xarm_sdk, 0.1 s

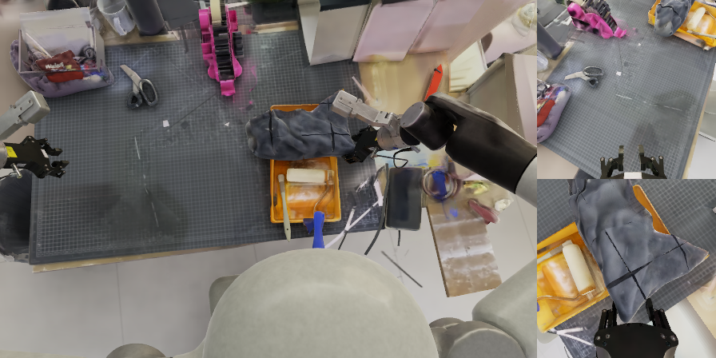R 439 -207 77, 21 35 -91, 82 -57 -3, 48. L 440 447 194, 21 -39 -90, -89 -46 0, 24. Camera 116 30 1066, 26 -3 -97, -10 -99 0
right.set_servo_cartesian([438.7, -207.1, 77.5, -177.8, -24.0, 54.5])
right.set_gripper_position(589)
left.set_servo_cartesian([440.0, 446.8, 194.4, -179.7, -26.0, -62.6])
left.set_gripper_position(299)

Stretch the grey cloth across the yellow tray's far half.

right.set_servo_cartesian([436.8, -208.8, 71.4, -177.7, -23.5, 54.5])
right.set_gripper_position(125)
left.set_servo_cartesian([440.0, 446.7, 194.4, -179.7, -25.9, -62.6])
left.set_gripper_position(305)
